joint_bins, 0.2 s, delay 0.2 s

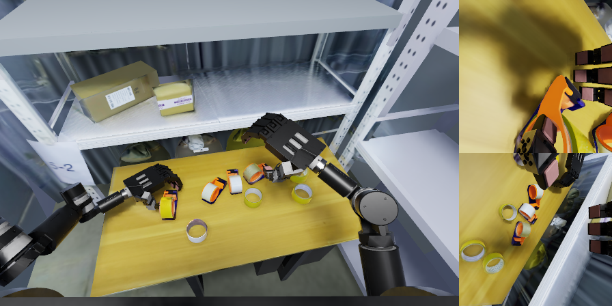R joints 115 -94 -96 -98 -116 -42 116, 583 -129 372, -1 91 -42, 100 -1 -5, 95, tips -33 88 164, 16 190 211, 12 214 185, 12 233 155. L joints 35 78 142 5 18 60 125, 631 279 40, -25 -87 -42, -93 9 37, 79, tips -29 -95 159, 1 -183 189, -15 -204 163, -14 -218 131. Torso joints 25. Base. Camera 113 -3 932, 67 -1 -75, 0 -100 1

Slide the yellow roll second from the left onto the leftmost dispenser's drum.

128 128 128 128 128 128 128 207 128 128 128 128 128 128 128 128 128 128 128 128 128 128 128 128 128 128 128 189 128 128 128 130 126 130 132 125 130 131 125 130 128 128 128 128
